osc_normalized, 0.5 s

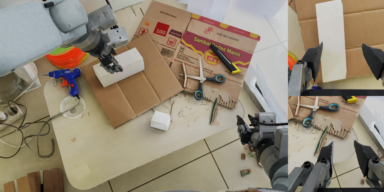R 342 -272 104, 71 -1 -71, -6 -100 -6, 31. L 558 71 120, 8 -31 -95, -97 -23 0, 58. Camera 131 47 982, 34 -4 -94, -13 -99 0

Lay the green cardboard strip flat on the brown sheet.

[0.147, 0.176, -0.249, -0.006, 0.160, -0.307, 0.35, -0.169, 0.032, 0.158, -0.124, -0.016, -0.162, -0.29]
